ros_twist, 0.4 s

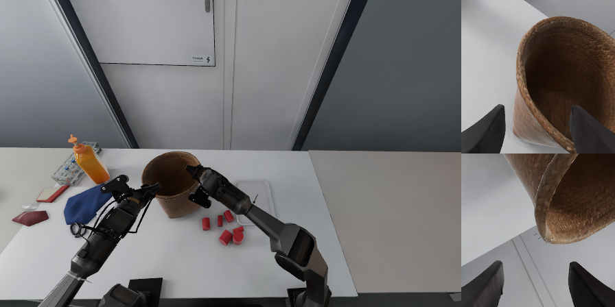R 372 74 305, 66 21 -72, 21 87 44, 54. L 288 286 313, 75 17 -64, 46 -84 30, 53. Camera -59 -5 897, 68 -2 -73, 0 -100 3

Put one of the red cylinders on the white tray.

right_twist: {linear: {x: -0.051, y: -0.046, z: -0.054}, angular: {x: 0.60, y: 0.44, z: -0.66}}
right_gripper: {position: 0.054}
left_twist: {linear: {x: -0.092, y: -0.001, z: -0.019}, angular: {x: 0.07, y: -0.24, z: -0.39}}
left_gripper: {position: 0.054}
